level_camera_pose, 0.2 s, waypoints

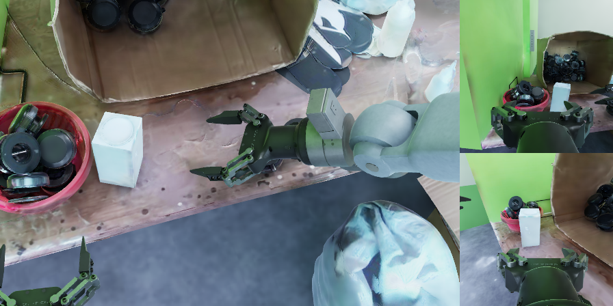R -47 877 459, -89 43 18, 24 8 97, 94. L -247 800 277, -10 24 96, 99 -1 11, 103. Camera 953, 0 89 45, 100 0 0
R488719365411543518524508597094 L438700319490524596599499511103

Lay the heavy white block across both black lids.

R479719363406529517520509598095
